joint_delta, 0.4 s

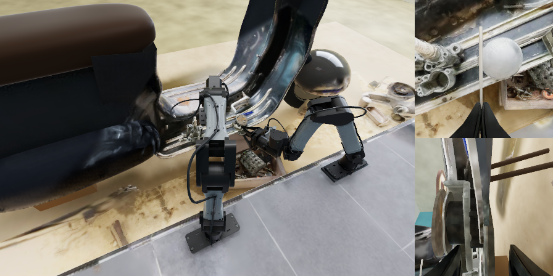R joints 60 126 43 76 43 93, 332 2 14, 95 29 -9, -8 -4 -100, 43. L joints -26 91 87 -61 -2 -3, 342 180 139, 40 -15 -91, -38 -92 -1, 3. Camera -217 462 769, 59 -28 -76, -43 -90 0

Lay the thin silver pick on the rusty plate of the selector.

R504509498525503496502 L463591600511585655497
